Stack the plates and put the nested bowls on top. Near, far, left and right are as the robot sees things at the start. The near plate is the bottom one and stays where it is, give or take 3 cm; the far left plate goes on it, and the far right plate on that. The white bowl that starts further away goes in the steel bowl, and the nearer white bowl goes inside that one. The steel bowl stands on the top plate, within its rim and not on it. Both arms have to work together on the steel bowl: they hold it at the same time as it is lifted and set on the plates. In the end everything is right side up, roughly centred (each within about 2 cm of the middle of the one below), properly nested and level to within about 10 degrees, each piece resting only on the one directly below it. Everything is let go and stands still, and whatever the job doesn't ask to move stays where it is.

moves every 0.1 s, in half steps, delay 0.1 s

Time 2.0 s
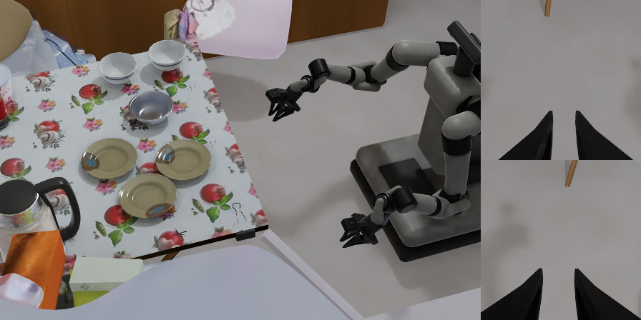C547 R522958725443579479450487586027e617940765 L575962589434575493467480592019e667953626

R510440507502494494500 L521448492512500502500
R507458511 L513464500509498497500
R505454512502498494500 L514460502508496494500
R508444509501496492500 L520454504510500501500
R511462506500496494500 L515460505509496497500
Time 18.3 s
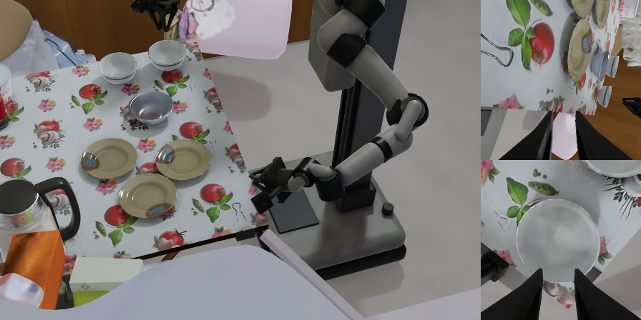C547 R433844704499595469423519561027e502772755 L501851559428550549459413528019e597810577

B520499500
B519499500
B519499500
B519499500
B519498500
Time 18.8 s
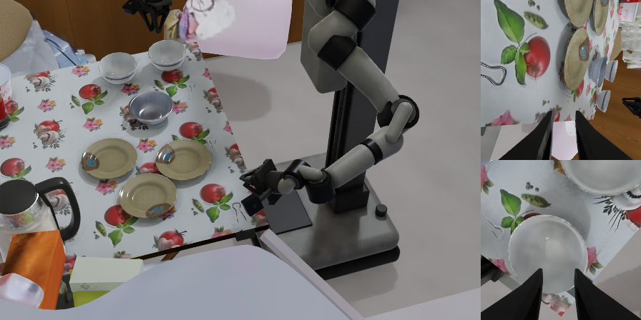C547 R427844702499595469423519561027e496772753 L495851557428550549459413528019e591810576

B519498500
B519498500
B519498500
B519499500
B519499500
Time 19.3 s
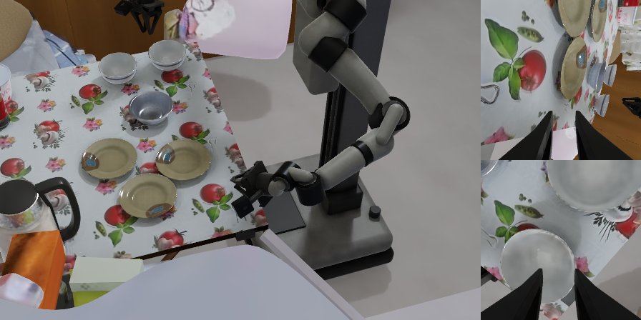C547 R422844700499595469423519561027e490772752 L490851556428550549459413528019e586810574

B519499500
B519499500
B519498500
B519498500
B519498500
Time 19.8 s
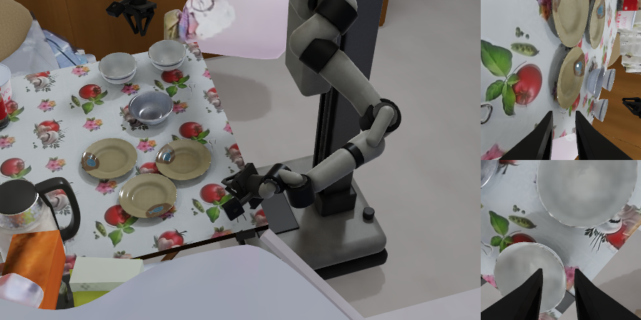C547 R416844699499595469423519561027e484772750 L484851554428550549459413528019e580810572

B519498500
B519499500
B519499500
B519499500
B519499500
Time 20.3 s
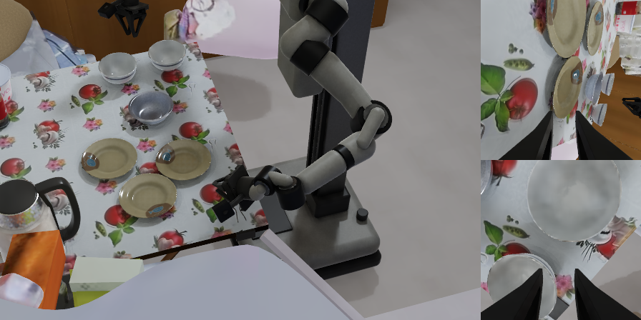C547 R410844697499595469423519561027e478772748 L478851553428550549459413528019e574810571

B519498500
B519498500
B519498500
B519498500
B519499500
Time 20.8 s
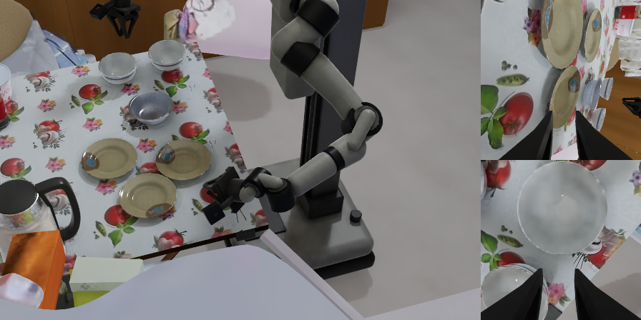C547 R404844695499595469423519561027e472772747 L472851551428550549459413528019e568810569

B519499500
B514499500
B510499500
B505499500
hold
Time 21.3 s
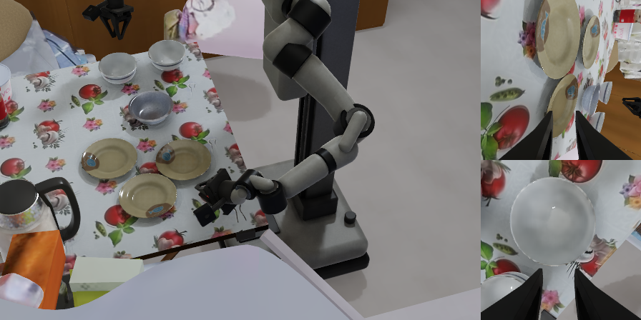C547 R400844694499595469423519561027e468772745 L468851550428550549459413528019e564810568

hold
hold
R494504500501498498500 L492504499
R487508500 L484510499
R476520496498496499500 L465522493499500502500
R466520495 L452524485e463482471
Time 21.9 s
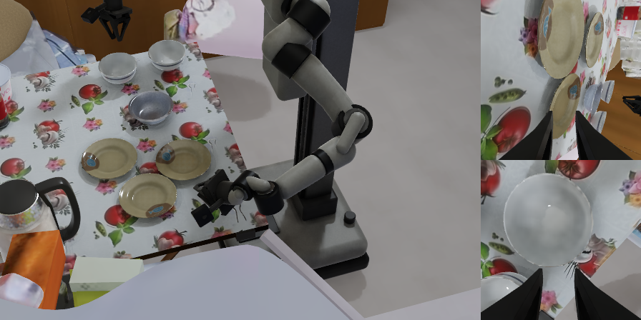C547 R398847695501595469423520561027e466773744 L466854551430550550458414528019e562810567

R474516496498498499500 L460516487e472482476
R480512491499496497500 L471510486499500504500
R479510493 L471510486
R481508494 L474512490
R485506495 L476506490
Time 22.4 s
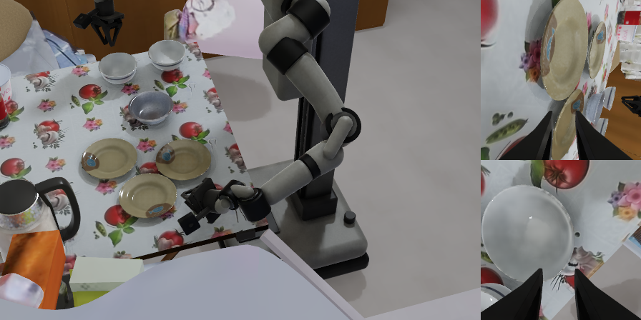C547 R392852695502595469422522559027e463776740 L458860550429549551460413528019e555808563

R487506496498498499500 L478504489
R490504497 L484502491
R492502498 L486504491e483512507
R490502497 L485504493e482514509
R490504497500496500500 L486506498503498503500
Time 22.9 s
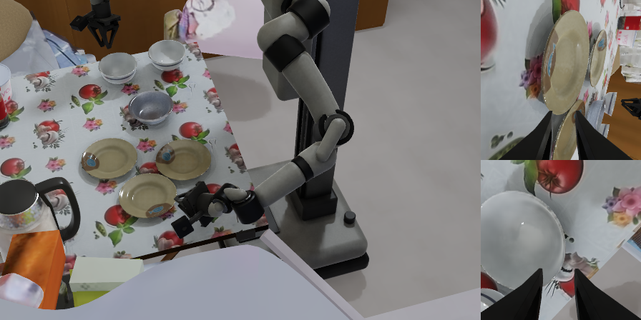C547 R389854695503595468422522559027e461777737 L454862549428548550461412528019e551809563

R491504495 L490506497
R495500496 L496502499
R497496497
R499496497 L499498496
R499496497 L501498496
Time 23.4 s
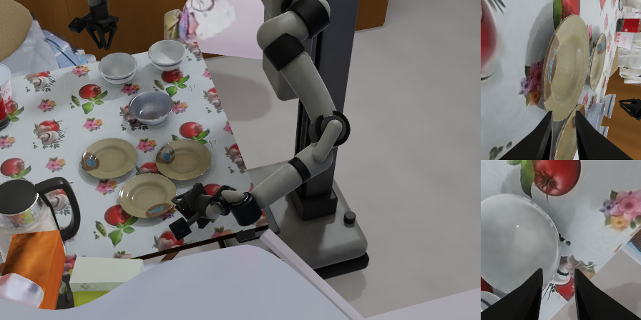C547 R388855695504595468421522557027e460778736 L452863549427547550461412527019e549811563

R499496497
hold
hold
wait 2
R499508496 L497506501
R500516494 L494514504
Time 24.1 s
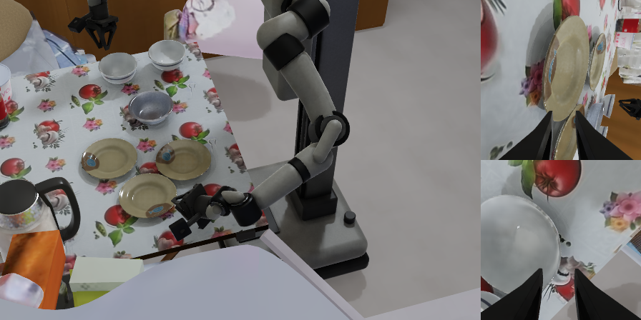C547 R388855694504595468421522557027e460778736 L452863548427547550461412527019e548811563

R500532487498502499500 L487526508
R499544485 L479532508500500500500
R502544486 L473526506
R504532489 L468514507
R499516496 L471502505
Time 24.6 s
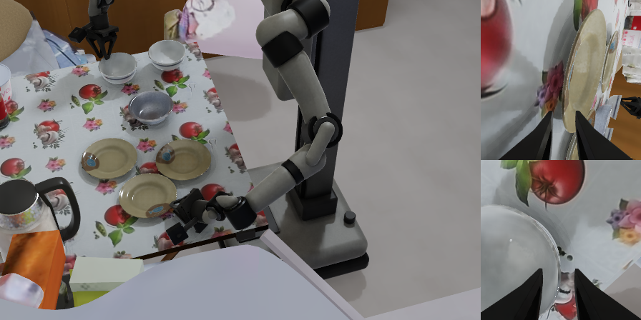C547 R388862691504594467421523557027e459782733 L449871551428548551460412526019e544812564

R497508501 L480500504
R499504502 L488500498
L493500496
R499500502499502502472 L496500494498498499481
R499500502499502502472 L497500495498498499481
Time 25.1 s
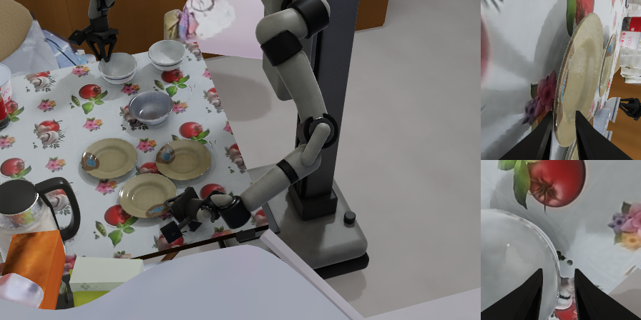C547 R387863690504594467421523557021e459783732 L446871553428546551461411526013e542813564

R502494501500502500486 L497498497498500499494
R503484499 L497498497
R512462481500498500500 L499490497503500505500
R520444471 L503484499505498510500
R524442457 L508472509508500513497
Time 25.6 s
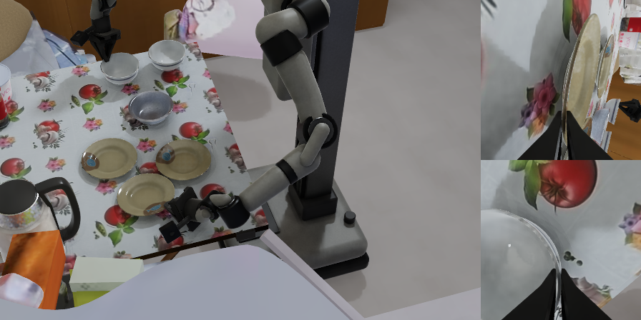C547 R390861687505594467421524557004e460783733 L445870552427545551463411525004e542813565

R525446454501496503496 L514466521508500513497
R527452456 L514462528508502513498
R527462454499496502496 L525468541506502508498
R529470448 L535474553
R532480445499498502496 L539480561
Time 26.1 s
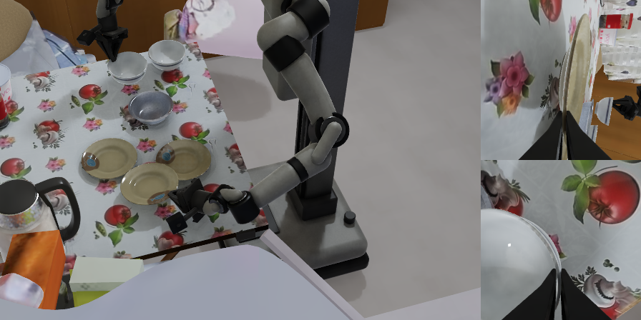C547 R398851676505595468419523555004e460782734 L449863558423536553471407521003e550815568

R539488437497496501496 L543494564
R542494436498494499496e495520482 L542496566
R539494437e494518479 L542496566e549524556
R523492461 L528496545e529518541
R520490462497496501496 L523494541506502502498
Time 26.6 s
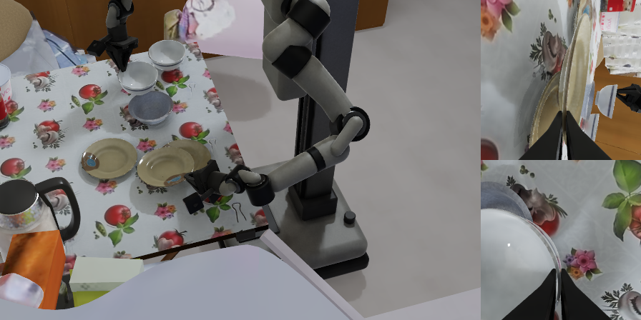C547 R407850662506595468418523553004e459788730 L459863572423536552470407521003e564820578

R524496466 L522488543
R526494458e494506486 L521486545
R520494464498498499496e493494489 L520494536
R509490478 L517494526
R503488484 L508490520
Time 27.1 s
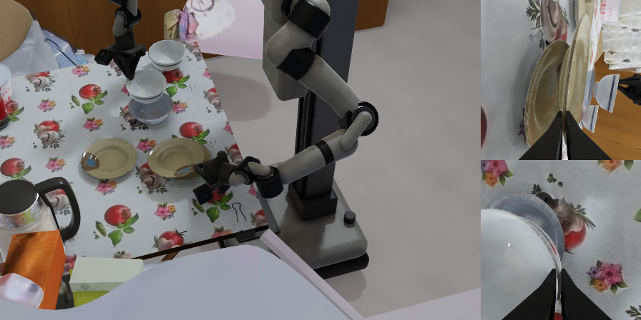C547 R413851654507594468417523551004e458791727 L465863580424536554470407520003e570821585

R505490485497498501496 L505490516e508508521
R505490485e492476499 L506490514e505508523
R509494486e490470499 L509490518
R506490489 L510490522
R495488496 L510492522
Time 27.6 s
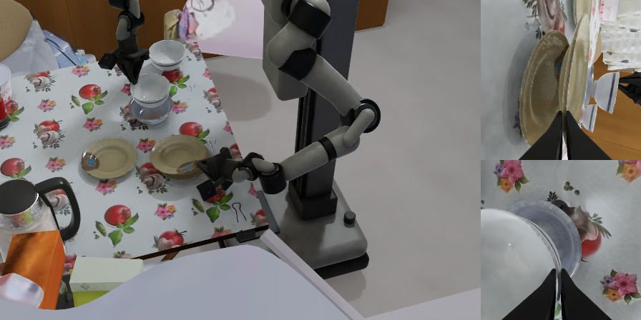C547 R416851650508594467416524549004e457789725 L466862583423535553471406519003e572823589

R497490495e492472499 L506492514
R497492497e492470499 L503492509
R494488500 L500490506
R491490508 L500490506
R494492504 L500492506
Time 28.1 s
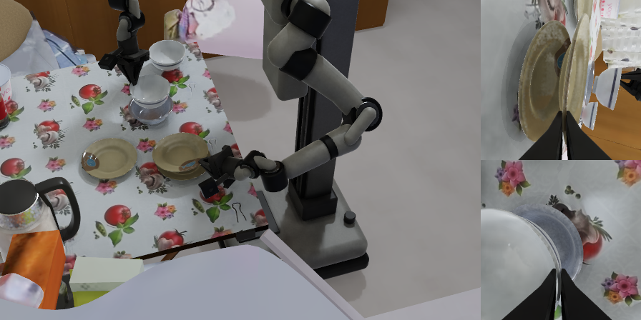C547 R417850648507594467416524549004e456786725 L467862584423535553471406519003e573823590

R494492504 L500492506
R495492503 L501492504
R496494501 L501494504
R497496501 L501496503
R497496501
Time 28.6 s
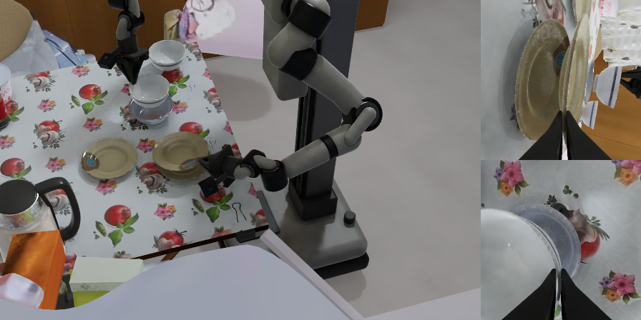C547 R416850649507594467416524549004e456786725 L467862585423535553471406520003e573823590

hold
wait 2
R501506498502498501496 L500504500
R503514499 L503510499
R505530497 L504520499499500502498
R513544494501498496496e497492491 L507528498
